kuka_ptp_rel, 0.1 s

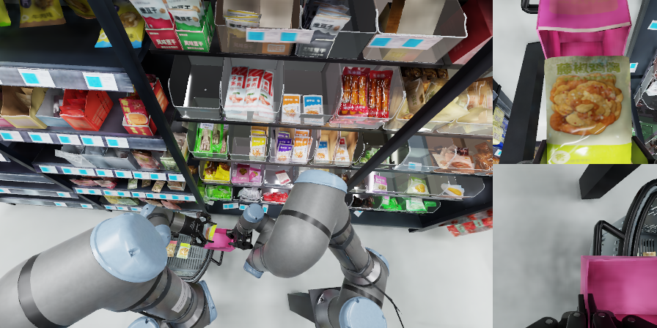R joints -34 -132 -130 2 106 -116, 316 53 545, -14 29 -95, 13 95 27, 5. L joints -64 -106 -142 -56 53 -43, 329 146 665, -14 -74 -66, 99 -17 -2, 75. Camera 114 27 1622, 51 -5 -86, -7 -100 1

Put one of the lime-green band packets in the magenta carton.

R: GRIP(0.0)
L: PTP_REL {A1 0.12, A2 -1.59, A3 -0.37, A4 2.22, A5 0.06, A6 -0.09}
L: GRIP(74.6)
